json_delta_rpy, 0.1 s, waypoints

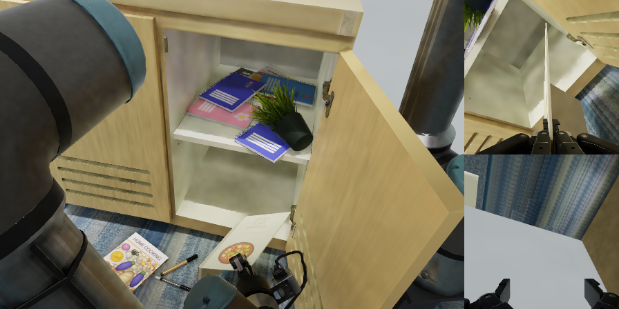R 364 -852 870, 47 -2 -88, 2 100 -1, 88. L 99 -122 331, 88 -1 -47, -41 -48 -77, 3. Camera -326 -4 1006, 77 -13 -63, -11 -99 6

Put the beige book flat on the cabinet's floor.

{"left": {"position": {"x": 26.4, "y": 36.1, "z": 39.5}, "rotation": {"roll": -0.3, "pitch": -0.6, "yaw": -10.4}, "grip": 0.00}}
